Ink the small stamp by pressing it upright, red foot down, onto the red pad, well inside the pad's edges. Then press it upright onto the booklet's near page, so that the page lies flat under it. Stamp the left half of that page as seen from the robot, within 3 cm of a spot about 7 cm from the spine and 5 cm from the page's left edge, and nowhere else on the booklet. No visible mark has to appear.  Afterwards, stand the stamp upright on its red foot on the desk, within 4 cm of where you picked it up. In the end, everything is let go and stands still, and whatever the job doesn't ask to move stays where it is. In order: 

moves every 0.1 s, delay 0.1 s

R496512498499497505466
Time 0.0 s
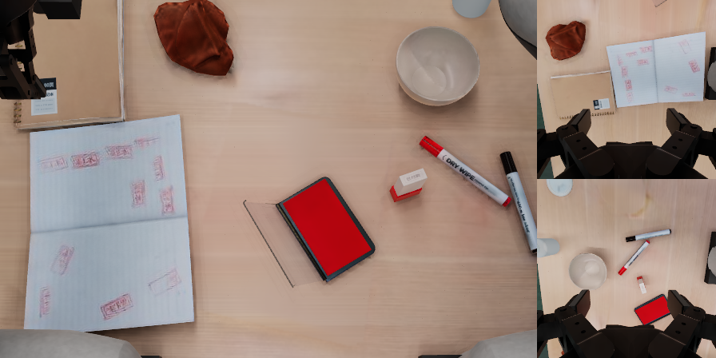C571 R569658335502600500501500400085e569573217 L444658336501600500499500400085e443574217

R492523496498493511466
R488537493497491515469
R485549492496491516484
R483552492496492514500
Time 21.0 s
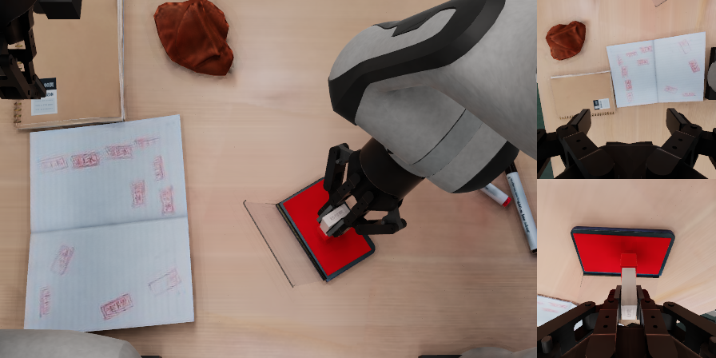C571 R520719308452582469555500416014e562567270 L444658336501600500499500400085e443574217

R493519505
R493518505
R493516505
R494515505
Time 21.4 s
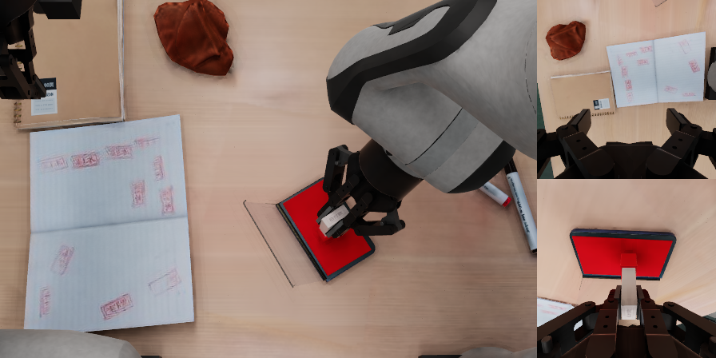C571 R520721308452582469555500416014e561568271 L444658336501600500499500400085e443574217

R493514506
R493514506
R495514504
R499514500
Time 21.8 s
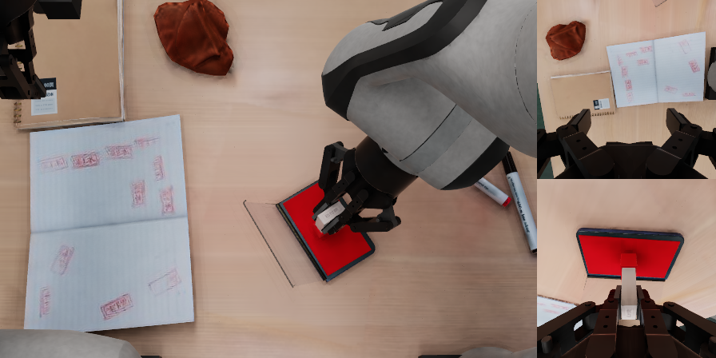C571 R518721310452582469556502417014e560568273 L444658336501600500499500400085e443574217

R502512497
R504508496
R500500500500500500490
R500500500
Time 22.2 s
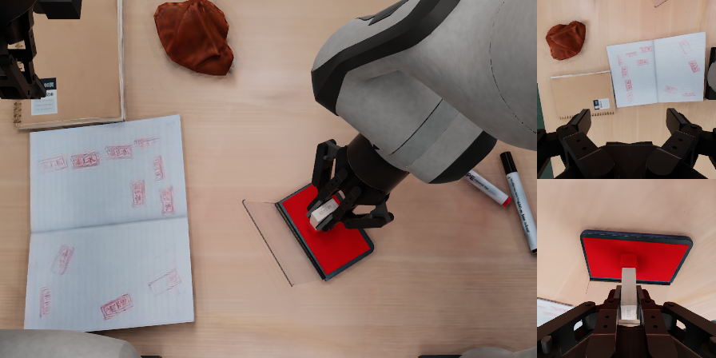C571 R517723311452582469557501418014e558569276 L444658336501600500499500400085e443574217

hold
hold
hold
R502500498
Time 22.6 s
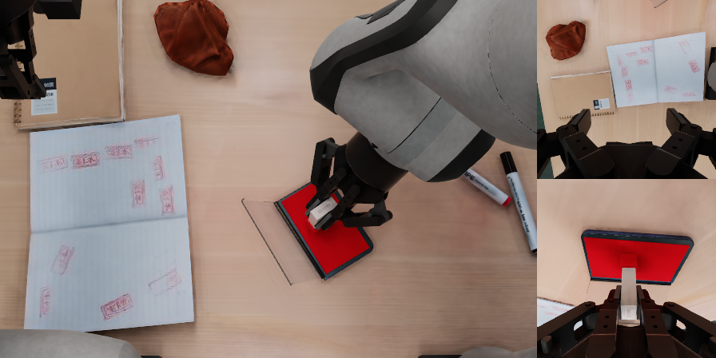C571 R517723312452582469557502418014e558569275 L444658336501600500499500400085e443574217

R502500498
R502487498
R501474498
R500452498
R497431497500503500490
R483430494500505502490
R473437488501506503490
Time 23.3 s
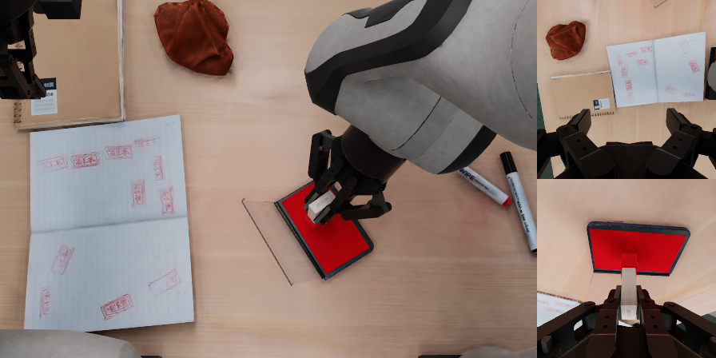C571 R515716313455583467557499418014e561567270 L444658336501600500499500400085e443574217

R472453481501505502490
R469472475500504500490
R465483474499504500490
R463490477500505500490
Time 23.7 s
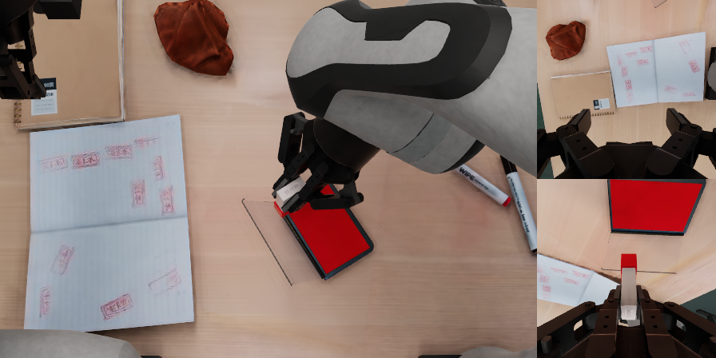C571 R506704312451582470554501416014e567565258 L444658336501600500499500400085e443574217

R461493481500505499490
R460494484500505499490
R459494487500506499490
R456495491500506499490
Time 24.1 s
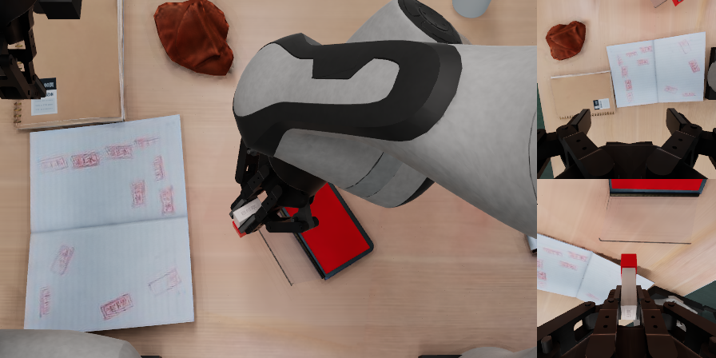C571 R491703305450582472551501414014e565565257 L444658336501600500499500400085e443574217

R455497492499506499490
R455499493499506499490
R454500494499506499490
R453500494499506499490
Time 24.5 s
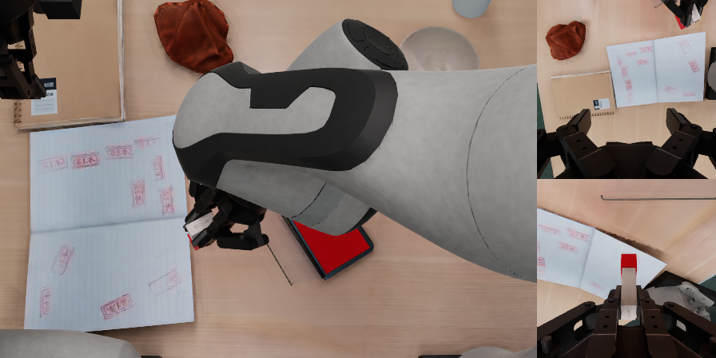C571 R478702301449582474547501412014e560566258 L444658336501600500499500400085e443574217

R453499495499506499490
R452498495500506499490
R451497496500506499490
R452496496500506499490
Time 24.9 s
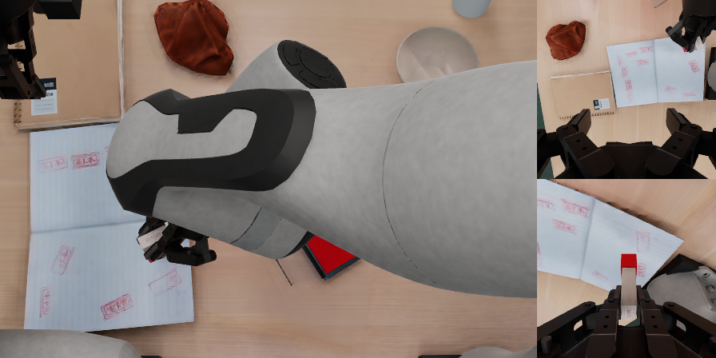C571 R464703298448582475544501410014e553567261 L444658336501600500499500400085e443574217

R451496496500506500490
R451496496500506500490
R452496497500506500490
R452500498500507500490
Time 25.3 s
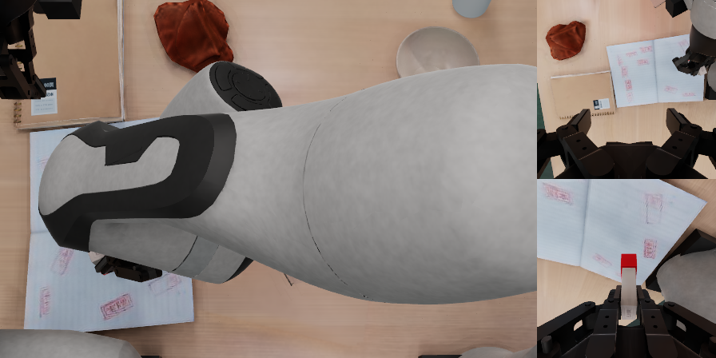C571 R450703294448582477541500409014e545570264 L444658336501600500499500400085e443574217

R451504498500507500490
R454507499500507500490
R465519502500507501490
R475528505500507501490
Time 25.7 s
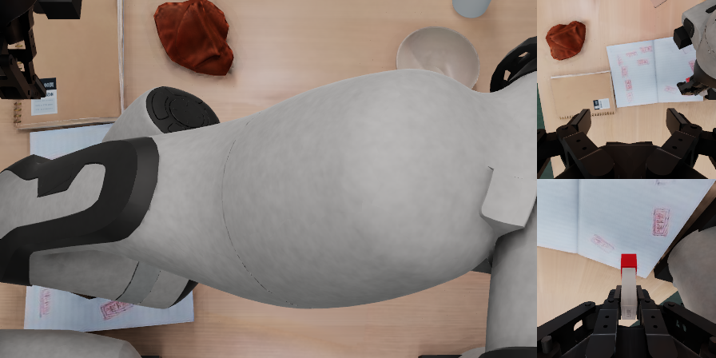C571 R437706291448582478537499407014e537573268 L444658336501600500499500400085e443574217

R486523508501505501490
R491522511
R492518512
R492508512502501502490
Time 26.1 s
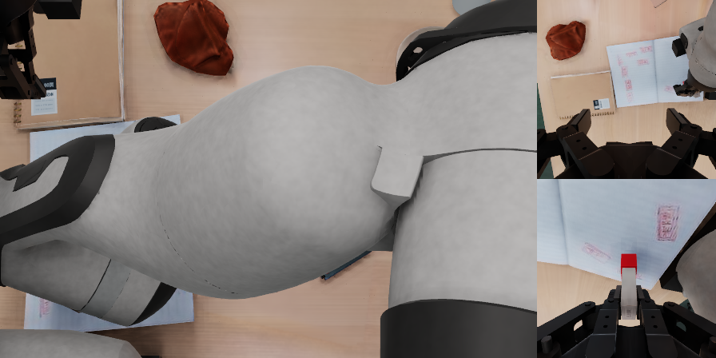C571 R434716289448583479533497406014e529579272 L444658336501600500499500400085e443574217

R493505512
R493504512502501502490
R493499512502501502490
R494499512502501502490
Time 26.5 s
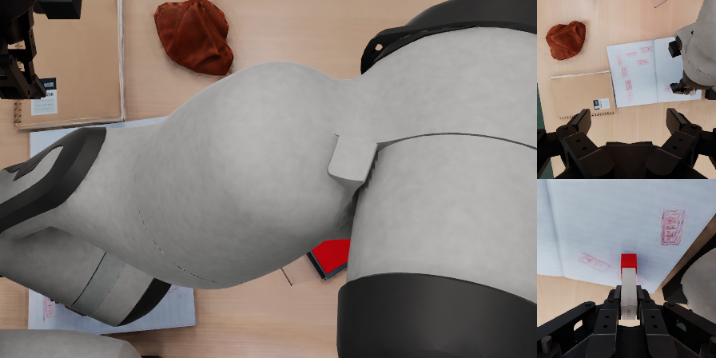C571 R434723289448583479533497406014e524582275 L444658336501600500499500400085e443574217

R494498512502501503490
R494497513503501503490
R494497513503501502490
R494498513
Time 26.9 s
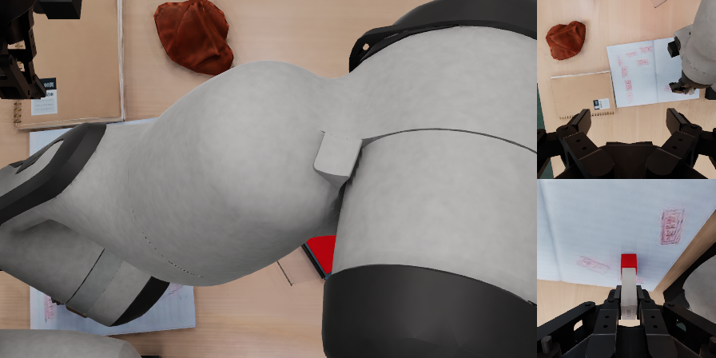C571 R434724289447582479533497406014e523584276 L444658336501600500499500400085e443574217

R494500513
R495501513
R495503512
R495505512
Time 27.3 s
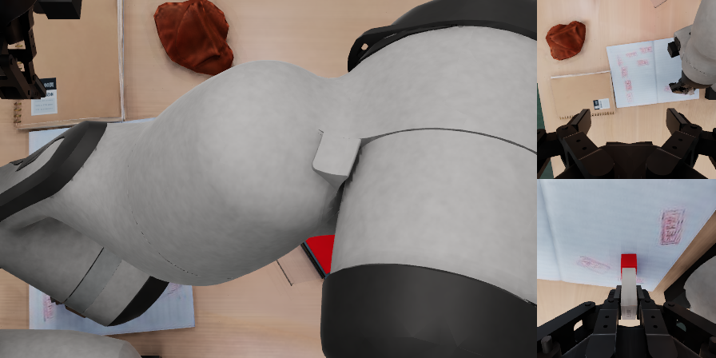C571 R434724289447582479533498406014e523584276 L444658336501600500499500400085e443574217

R496508512
R496508512
R496508513
R496508513
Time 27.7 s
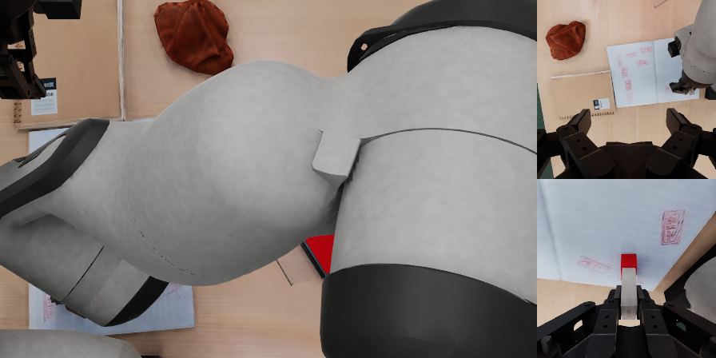C571 R434724289446582480533498406014e523584276 L444658336501600500499500400085e443574217

R496508513
R496508513
R496508513
R496508513
R496508513
R496494513
R496480513
R496458513
R497436513
R514425516
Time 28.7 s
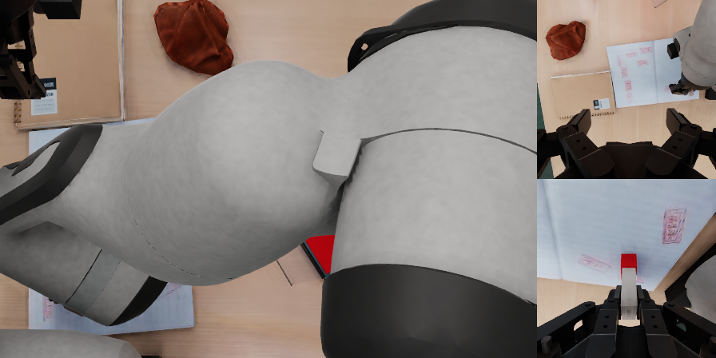C571 R432723290448583479533497406014e524583276 L444658336501600500499500400085e443574217

R519433513502501503490
R541438512501499502490
R554455513
R563468515
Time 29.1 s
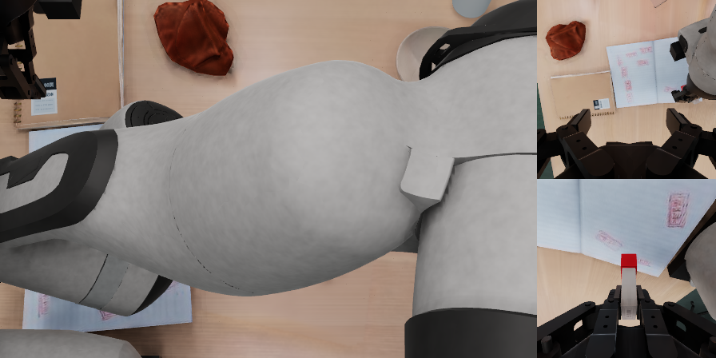C571 R433709293446582481533500406014e532576271 L444658336501600500499500400085e443574217

R566476516
R552481511
R550481511501497501490
R549481511501497501490
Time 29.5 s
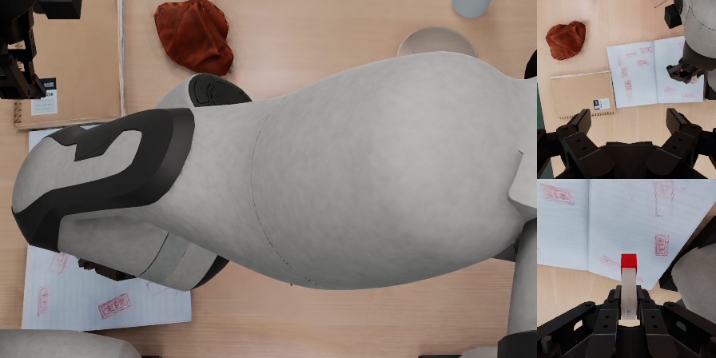C571 R447707297447583481532499405014e541571268 L444658336501600500499500400085e443574217

R554480513501497502490
R545480510
R548480510501498502490
R550480510501497502490
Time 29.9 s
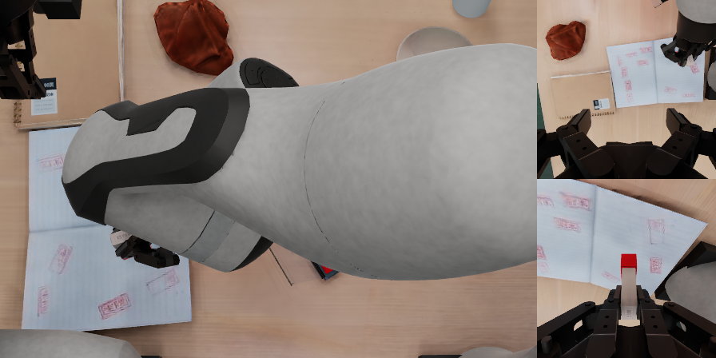C571 R458707300447583480533499406014e547569266 L444658336501600500499500400085e443574217

R556481511501497501490
R546481508
R548481508
R550481507501498502490
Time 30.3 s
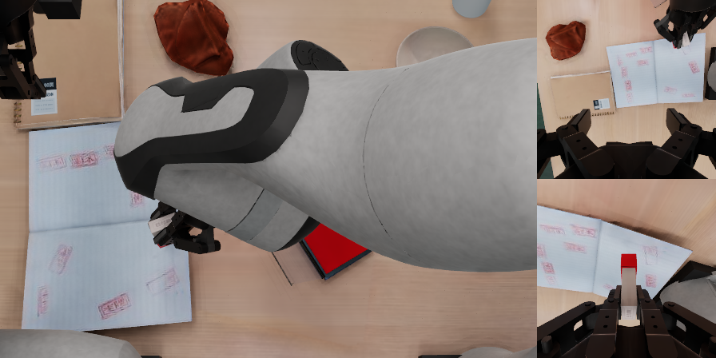C571 R469706304448583480534499406014e552568264 L444658336501600500499500400085e443574217

R555482508500497502490
R546482506
R547482506
R549483506
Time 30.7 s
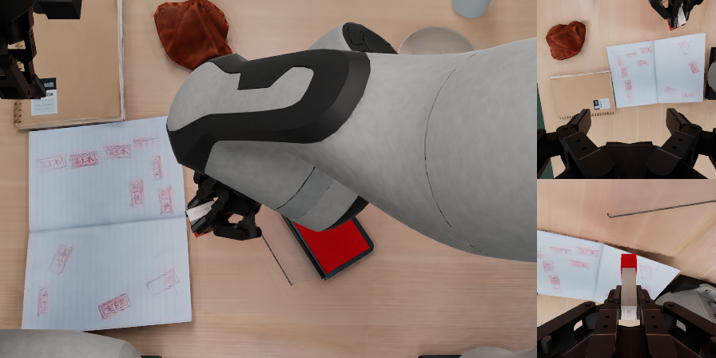C571 R480706307448583479535498407014e557566262 L444658336501600500499500400085e443574217

R554484506
R544484503
R546484503
R548484502501498502490
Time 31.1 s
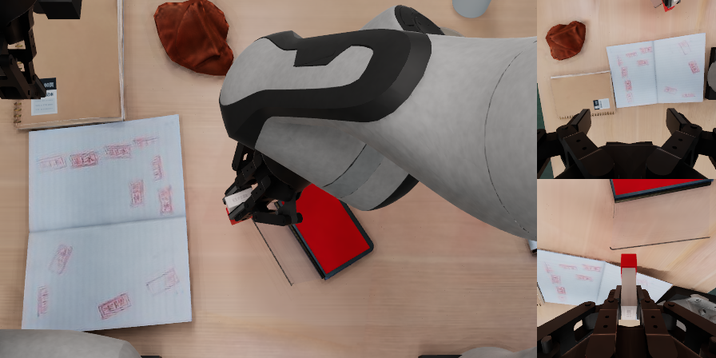C571 R491706311448583478536498407014e562566260 L444658336501600500499500400085e443574217

R553484503501497502490
R543485501501498502490
R544485501
R546485500
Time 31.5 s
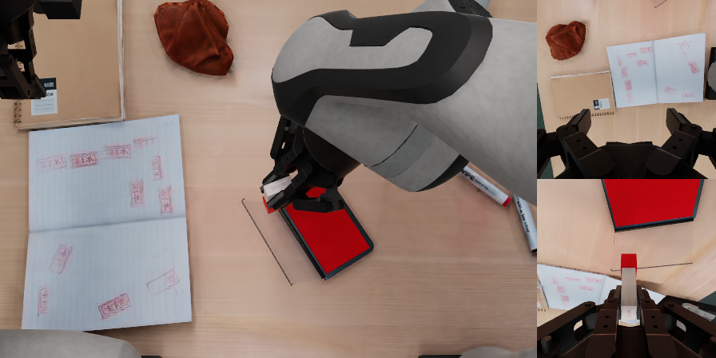C571 R503705314448583478537499407014e566565258 L444658336501600500499500400085e443574217

R551486501501498502490
R541486499
R542486499
R544487498500498502490
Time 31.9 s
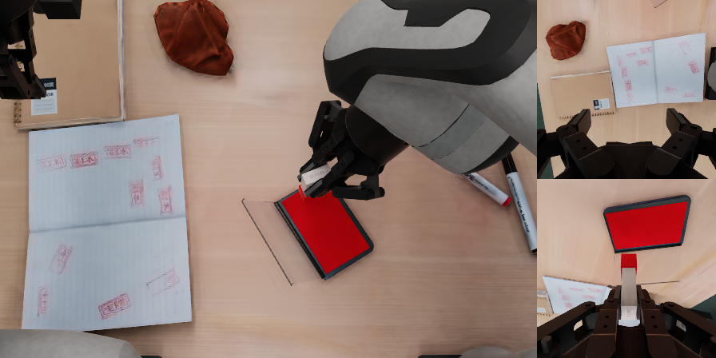C571 R514705318448583478537499407014e569565257 L444658336501600500499500400085e443574217

R549487499
R539487497
R540486499
R541486499501498501490
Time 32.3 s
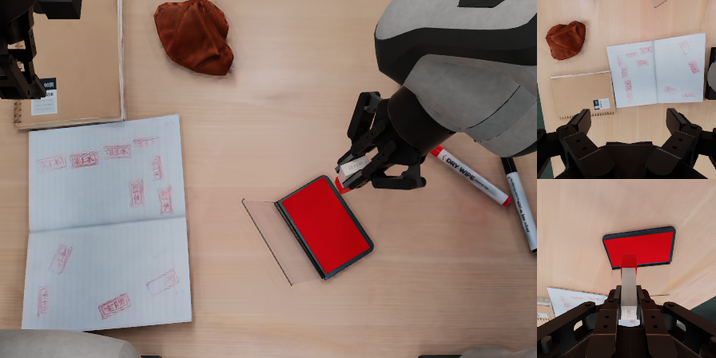C571 R526705320448583477538499408014e571565257 L444658336501600500499500400085e443574217

R546486501
R535485500
R533495501
R532506501500498502490
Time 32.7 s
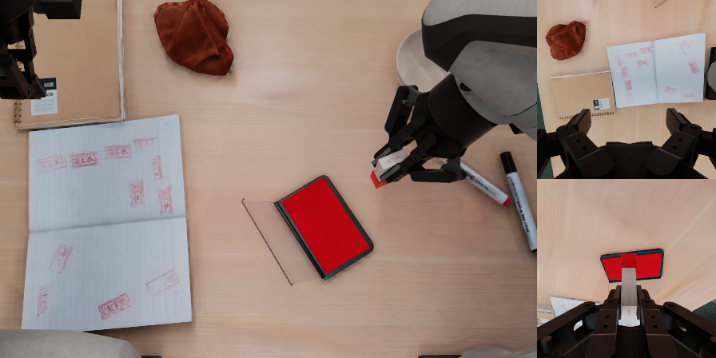C571 R537705322449583478539499408014e572565257 L444658336501600500499500400085e443574217

R532513500499497502490
R526526499498497501490
R519533498498497500490
R511534499498498499490
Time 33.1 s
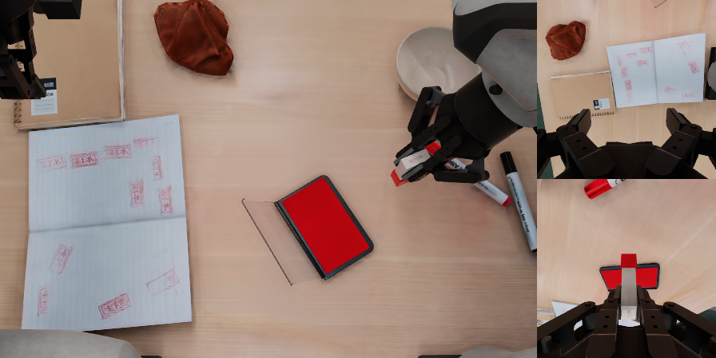C571 R544709323447582478540502408014e572566262 L444658336501600500499500400085e443574217

R506531499
R503525500
R500519501
R498514502
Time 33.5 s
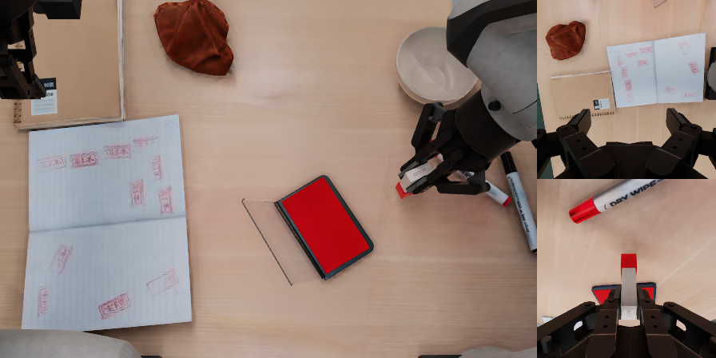C571 R547719322448582477541500409014e569568273 L444658336501600500499500400085e443574217

R498510502
R498508502
R499507501
R499504501
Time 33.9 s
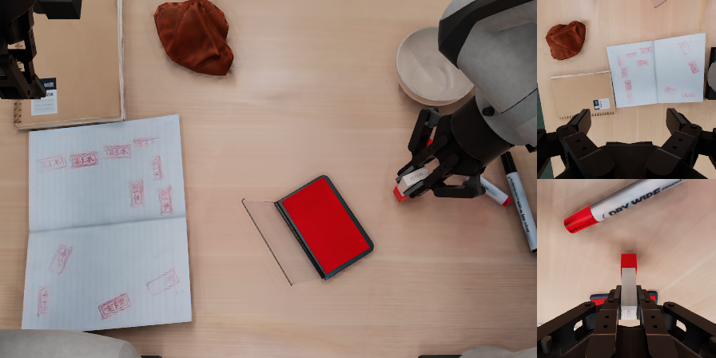C571 R547723322449582476541499409014e568569279 L444658336501600500499500400085e443574217

R499504501
R498503501
R498502502
R498502501
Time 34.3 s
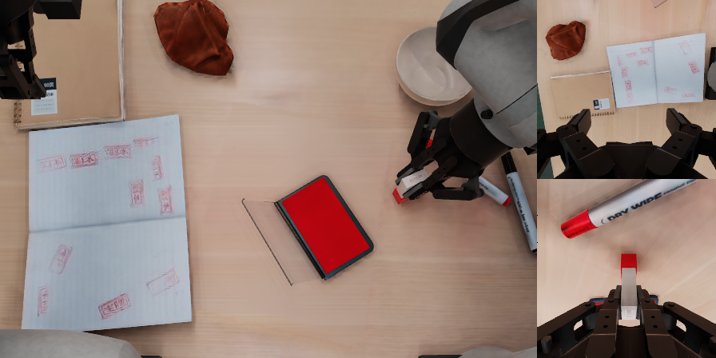C571 R547725322449582476541499409014e567570281 L444658336501600500499500400085e443574217

R498502501
R498502501
R498502501
R498502501
R498502501
R498502501
R498502501
R498502501
R500501500500500500537
R501501498500500500537
R501501498500500500537
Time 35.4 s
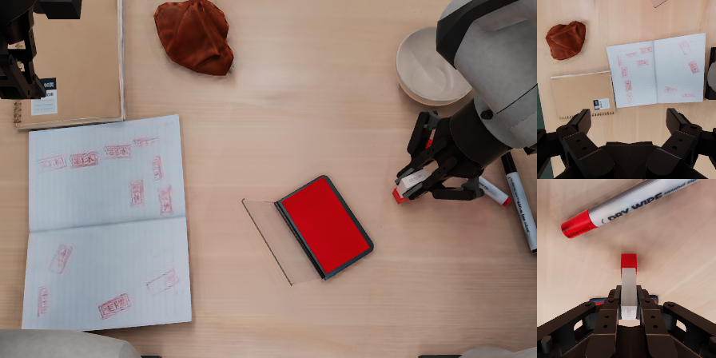C571 R547725322448582476541499409020e567570281 L444658336501600500499500400085e443574217

R500500498500500501525
R503494501500500501513
R506488503
R514474507
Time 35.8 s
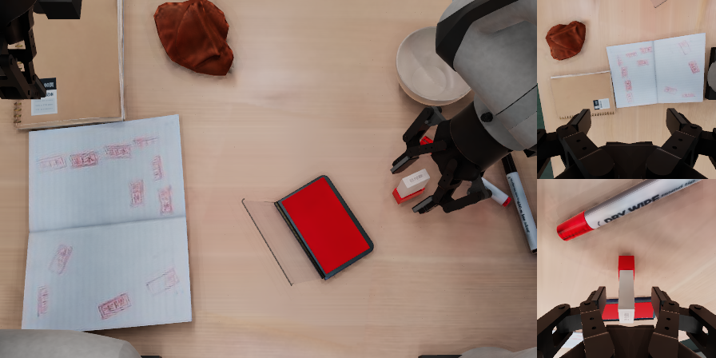C571 R547726322449582476541499409051e567570282 L444658336501600500499500400085e443574217

R523460510
R529445512
R532432514501502502500
R523442508501503503500
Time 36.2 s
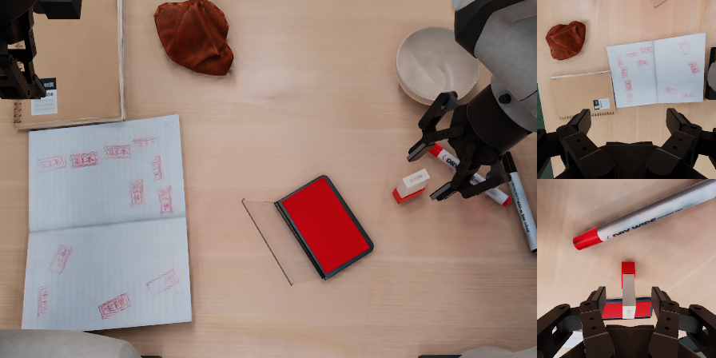C571 R554720326451583474544498410051e569569279 L444658336501600500499500400085e443574217

R513456501501503502500
R504473493
R500484488
R500488486
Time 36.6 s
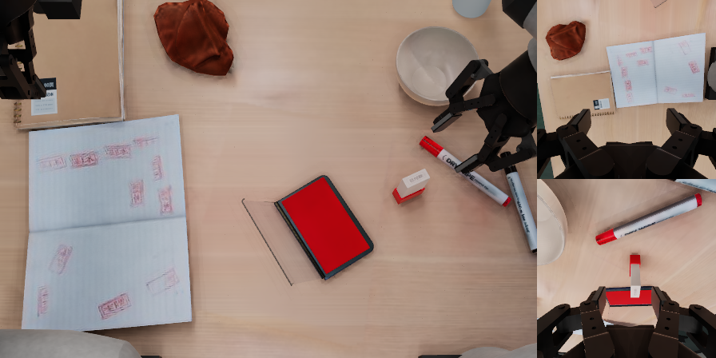C571 R558710330448583478542501409051e573567270 L444658336501600500499500400085e443574217

R500489486
R500489489
R500489493
R500490497
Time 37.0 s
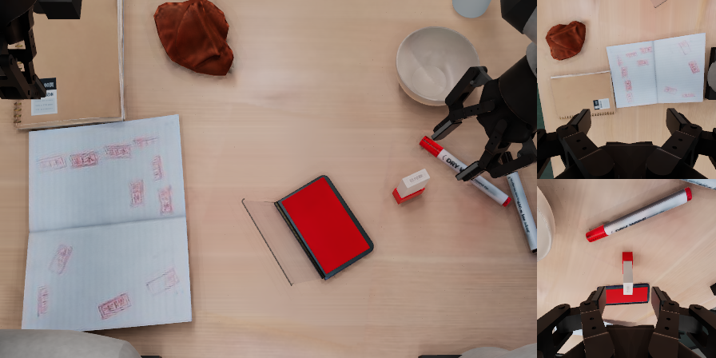C571 R558710327449582474542498409051e574567268 L444658336501600500499500400085e443574217

R500492500
R500495502
R500499502
R501502501
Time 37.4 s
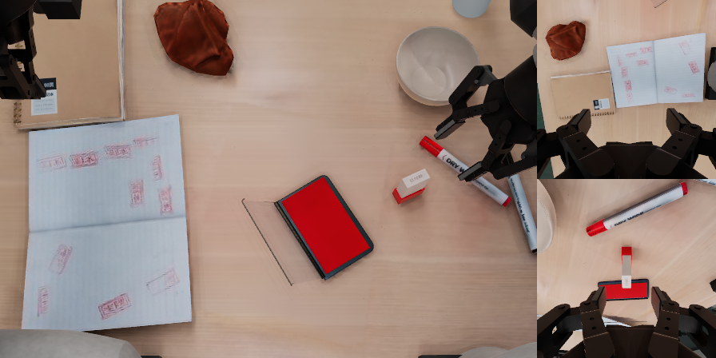C571 R558707327448582477541500409051e574566264 L444658336501600500499500400085e443574217

R501503501
R501503501
R501503501
R501503501
R501503501
R501503501
R501503501
R501503501
R501503501
R501503501
R501502502
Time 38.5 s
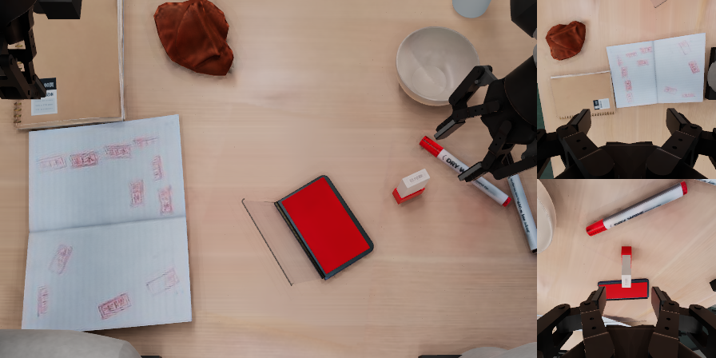C571 R558707326448582476541500409051e575566263 L444658336501600500499500400085e443574217

R500501503
R500500504
R500499504
R500499503
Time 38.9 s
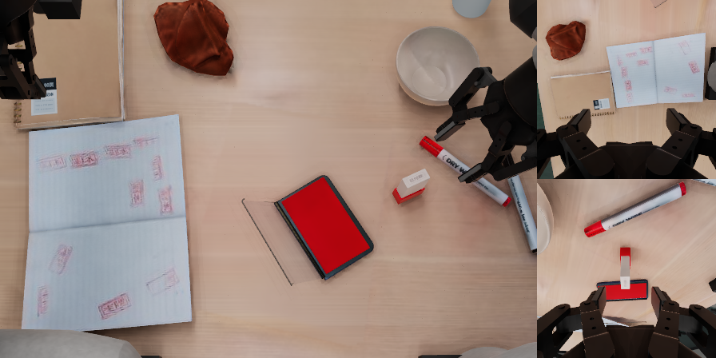C571 R558708326448582476541499409051e574566264 L444658336501600500499500400085e443574217

hold
hold
hold
hold
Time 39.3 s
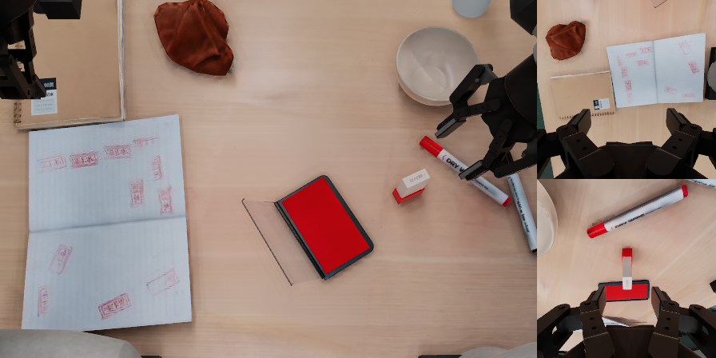C571 R558707327448582476541499409051e574566264 L444658336501600500499500400085e443574217

hold
hold
hold
hold
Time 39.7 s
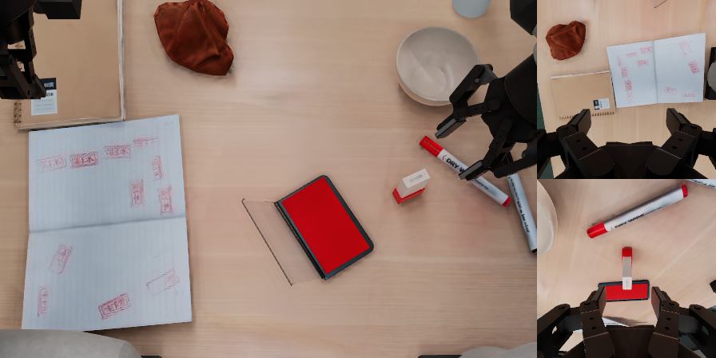C571 R558707327448582476541499409051e574566265 L444658336501600500499500400085e443574217

hold
hold
hold
hold
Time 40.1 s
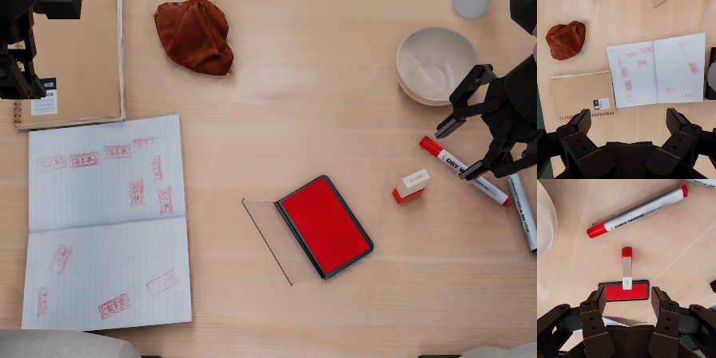C571 R558707327448582476541499409051e574566265 L444658336501600500499500400085e443574217

hold
hold
